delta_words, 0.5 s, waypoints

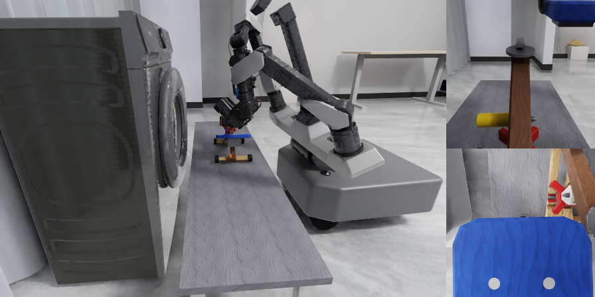R 97 202 1246, 0 98 18, -100 1 -6, 73. L 39 312 1094, -6 31 95, 100 -1 6, 32. Camera 770, 0 37 93, 100 1 0

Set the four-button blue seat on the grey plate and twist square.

R left 1 up 1 tipaway 0 close 40 L left 6 down 12 away 42 ccw 1 tipleft 1 open 1
